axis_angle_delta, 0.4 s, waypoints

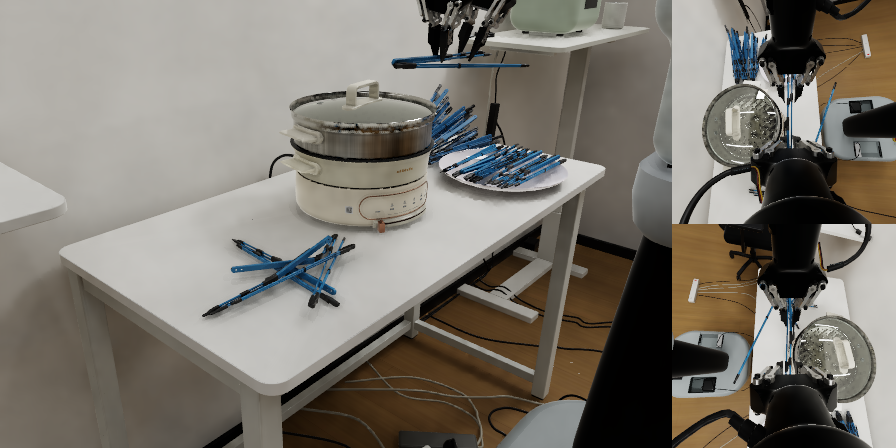R 420 -20 334, 16 32 -93, 99 -1 17, 22. L 422 64 339, 17 -29 -94, -98 0 -18, 12. Camera -132 948 483, 61 -69 -40, -75 -66 0

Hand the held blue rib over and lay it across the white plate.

right position: 0.0 0.0 -0.3; rotation: 0.57 0.24 -0.78 0.1; gripper: 0.0
left position: 0.0 0.0 -0.3; gripper: 4.3
